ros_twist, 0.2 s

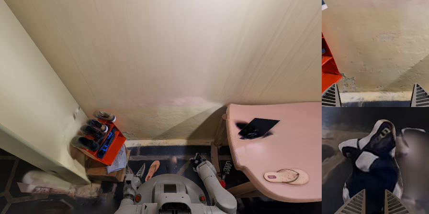R 487 -329 71, 39 4 -92, 10 -99 0, 27. L 338 255 548, 93 -1 -36, 0 -100 1, 118. Camera -60 32 1655, 66 3 -75, 2 -100 -3

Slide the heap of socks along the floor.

right_twist: {linear: {x: 0.005, y: 0.002, z: -0.088}, angular: {x: 0.02, y: 0.02, z: -0.03}}
right_gripper: {position: 0.020}
left_twist: {linear: {x: 0.000, y: 0.000, z: 0.000}, angular: {x: 0.00, y: 0.00, z: 0.00}}
left_gripper: {position: 0.118}
